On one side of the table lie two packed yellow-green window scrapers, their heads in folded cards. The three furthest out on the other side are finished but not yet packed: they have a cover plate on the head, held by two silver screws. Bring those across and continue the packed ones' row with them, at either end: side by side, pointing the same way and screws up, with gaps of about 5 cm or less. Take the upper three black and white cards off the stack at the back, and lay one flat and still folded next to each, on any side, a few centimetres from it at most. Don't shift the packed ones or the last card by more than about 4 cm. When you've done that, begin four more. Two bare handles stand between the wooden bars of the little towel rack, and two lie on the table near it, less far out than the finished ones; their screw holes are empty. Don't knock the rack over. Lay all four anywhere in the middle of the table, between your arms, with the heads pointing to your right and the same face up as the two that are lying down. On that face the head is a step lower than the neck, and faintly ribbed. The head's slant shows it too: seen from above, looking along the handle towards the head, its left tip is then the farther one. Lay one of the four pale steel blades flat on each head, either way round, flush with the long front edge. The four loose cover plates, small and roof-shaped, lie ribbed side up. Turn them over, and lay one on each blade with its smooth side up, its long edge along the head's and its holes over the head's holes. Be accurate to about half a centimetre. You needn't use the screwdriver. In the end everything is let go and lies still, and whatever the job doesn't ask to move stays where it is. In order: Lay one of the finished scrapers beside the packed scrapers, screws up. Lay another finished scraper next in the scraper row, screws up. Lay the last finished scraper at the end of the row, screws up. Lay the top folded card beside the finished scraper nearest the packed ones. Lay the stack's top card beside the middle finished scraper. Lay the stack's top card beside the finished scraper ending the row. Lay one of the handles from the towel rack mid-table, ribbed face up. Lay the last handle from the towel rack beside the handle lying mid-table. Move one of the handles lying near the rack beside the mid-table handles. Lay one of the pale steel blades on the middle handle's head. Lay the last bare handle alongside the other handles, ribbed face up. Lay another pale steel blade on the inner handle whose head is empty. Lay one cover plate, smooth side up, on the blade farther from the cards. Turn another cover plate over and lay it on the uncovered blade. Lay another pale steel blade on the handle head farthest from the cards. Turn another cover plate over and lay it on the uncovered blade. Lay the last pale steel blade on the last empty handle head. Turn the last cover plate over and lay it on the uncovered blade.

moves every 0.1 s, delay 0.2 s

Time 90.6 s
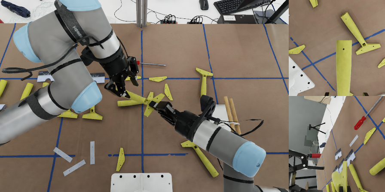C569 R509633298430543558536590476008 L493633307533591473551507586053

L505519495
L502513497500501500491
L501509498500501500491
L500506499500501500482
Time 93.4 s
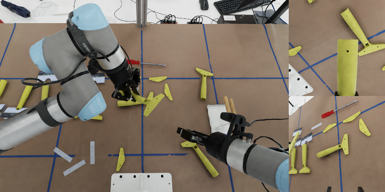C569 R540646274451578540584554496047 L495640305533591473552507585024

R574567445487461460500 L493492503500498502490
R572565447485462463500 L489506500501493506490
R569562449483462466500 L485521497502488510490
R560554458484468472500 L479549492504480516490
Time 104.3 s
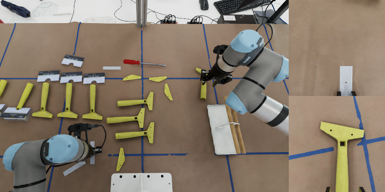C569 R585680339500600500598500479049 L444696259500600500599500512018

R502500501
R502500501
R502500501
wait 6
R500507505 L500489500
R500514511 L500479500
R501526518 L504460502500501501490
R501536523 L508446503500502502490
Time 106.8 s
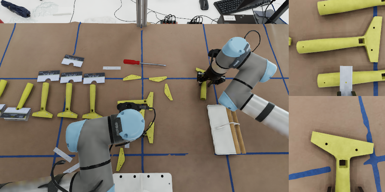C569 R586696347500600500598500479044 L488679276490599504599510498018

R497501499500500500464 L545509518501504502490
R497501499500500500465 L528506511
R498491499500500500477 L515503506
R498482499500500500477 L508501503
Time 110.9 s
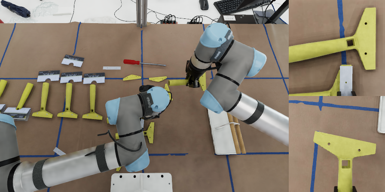C569 R556671337500600500509500400024 L502692300487599506599513491018

L498502500500501501514
L498502500500501501508
L499502500500501501508
L499501500500500500508
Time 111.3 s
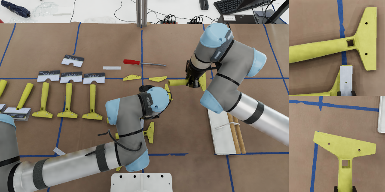C569 R556671337500600500509500400024 L501693300487599506599513491018

L500489500500500500505
L500477500
L494462508500492499500
L488451516501483497500
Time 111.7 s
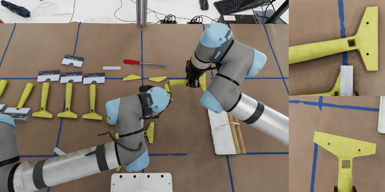C569 R556671337500600500509500400024 L501693300487599506599514491026

R490501500 L473454537502470496506
R480502500 L458462555503460494506
R457505500 L444473571503452494510
R437508499 L436481581503447494510
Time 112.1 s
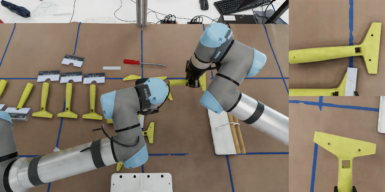C569 R556671338500600500509500400024 L498683304488599505599512503025

R418510499 L432485587503445493509
R405511499 L430488590503444494507
R397512499 L428490591502443494507
R393512499 L428490592502443494506
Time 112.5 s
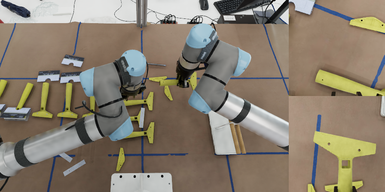C569 R542673338500600500509500400024 L484677322491600504590506544035

R390512499 L427491592501442494500
R390512499 L427491592501442494500
R390514499 L428491590500444495500
R390515499 L430491588499445495500
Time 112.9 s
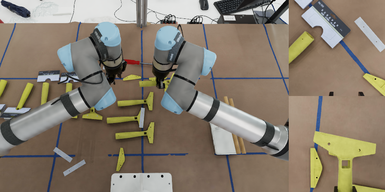C569 R517676338500600500509500400024 L467675344495600502560502580041

R405526498 L440492575499453496500
R420536498 L451492563499461496500
R445541498 L467494543500474498500
R466544498 L480496527500484499500
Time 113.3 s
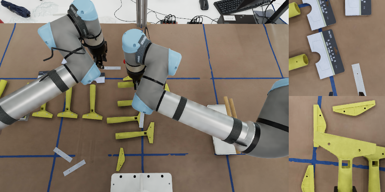C569 R492680338500600500509500400024 L451673364498600500519500598041

R482539498 L489498515500491499500
R491533498 L495499508500496499500
R495525498 L498500504
R497518498 L499500502
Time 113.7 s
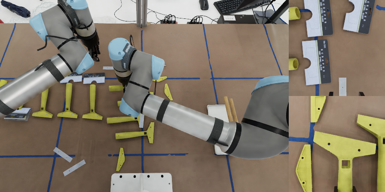C569 R482690338500600500509500400024 L444672372500600500501500600041

R498512498
R498507498
R498504498
R498502498
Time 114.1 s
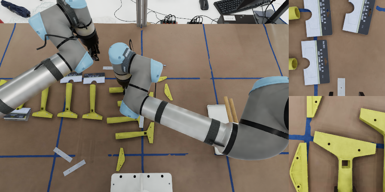C569 R482695338500600500509500400024 L444672373500600500500500600041

R499501498
hold
hold
hold
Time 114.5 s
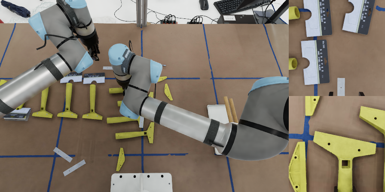C569 R481695337500600500509500400024 L444672373500600500500500600041

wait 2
R500499500500499500525
R501500500500499500525
R501500500500500500525
R502501501500500500525
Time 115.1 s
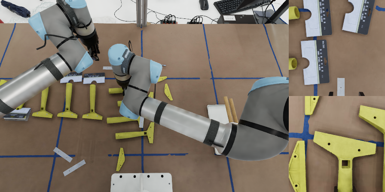C569 R481695337500600500509500400024 L444672373500600500500500600041

R502490501500500500516
R502479501
R509462499500487500500 L509503500
R516448499500475500500 L517507500
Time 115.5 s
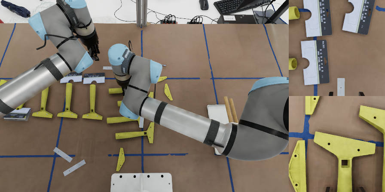C569 R481694337500600500510500400049 L444672373500600500500500600041

R539448493500457500500 L536514500
R561453488500443500500 L556521499
R582466482500431500500 L568526498
R596477479500424500500 L576530498
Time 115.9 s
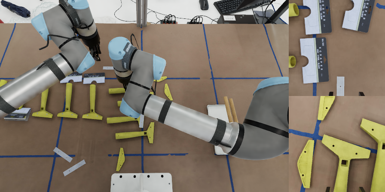C569 R486683336500600500533500406049 L448674374500600500500500600041

R604488476500419500500 L570527498
R609496475500417500500 L561523498
R607505475500418500500 L543516498
R605512476500420500500 L529510498
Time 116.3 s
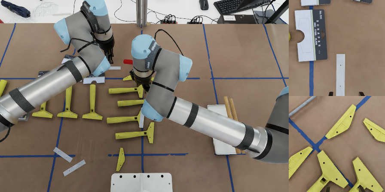C569 R505678331500600500578500437049 L463680374500600500500500600041

R590515480500431500500 L517505498
R574516484500443500500 L511502498
R550511489501461500500 L507501498
R531507494501476500500 L506500498
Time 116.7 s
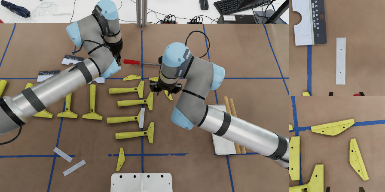C569 R529680325500600499600500498049 L470683374500600500500500600041

R517504498501487500500 L505500498
R509502500500494500500 L504500498
R505501501 L503500499
R503500501
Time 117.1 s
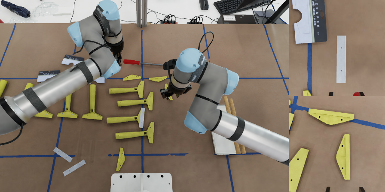C569 R538683323500600500597500523049 L471683373500600500500500600041

R502499502
R502499502
R502499502
R502500502
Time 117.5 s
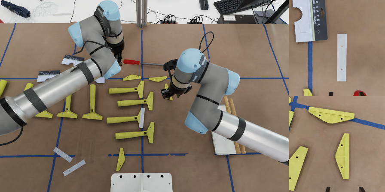C569 R539683323500600499597500525049 L472683373500600500500500600041

R502500502
R502500502
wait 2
R498504510500500500495 L491503499500500501495
R495508519500500500495 L482507498500500501495
R489515536500500500489 L466514497500500501488
R483521549501500500490 L452521496500499501488
R484527546501500500494 L455527497500499500492
R486531539501500500494 L462530498500499500493
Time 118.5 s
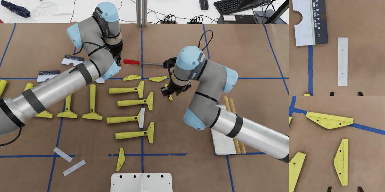C569 R538685329500600499597500525043 L467686372500600499500501600036

R491530526 L474528499
R494527516 L484525499
R496521508 L490521499
R497516504 L494517499
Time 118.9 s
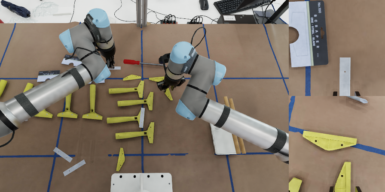C569 R535692338500600500597500524038 L459692372500600500500500600029

R497511501 L496512499
R497507499 L498508499
R497504499 L499504499
R497502498 L500502499
